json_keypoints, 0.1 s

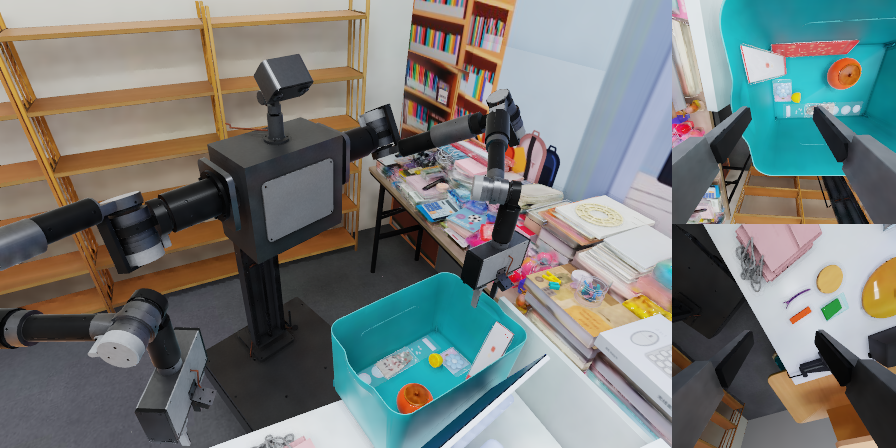R 436 -469 301, 0 0 -100, 72 -69 0, 54. L 610 200 297, 0 0 -100, -20 -98 0, 55. Base. Camera 901 -538 997, -62 55 -56, 66 75 0
{"right": {"points": [436.6, -469.2, 421.3, 409.5, -443.2, 301.4, 463.0, -494.7, 301.1]}, "left": {"points": [610.6, 199.6, 417.3, 602.8, 163.1, 297.3, 618.0, 236.6, 297.4]}, "base": [0.0, 0.0, 0.000]}

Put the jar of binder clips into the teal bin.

{"right": {"points": [436.5, -469.3, 421.1, 409.6, -443.4, 301.2, 462.7, -494.7, 300.9]}, "left": {"points": [617.6, 256.7, 416.7, 608.8, 214.9, 296.8, 626.1, 298.2, 296.7]}, "base": [0.0, 0.1, 0.000]}
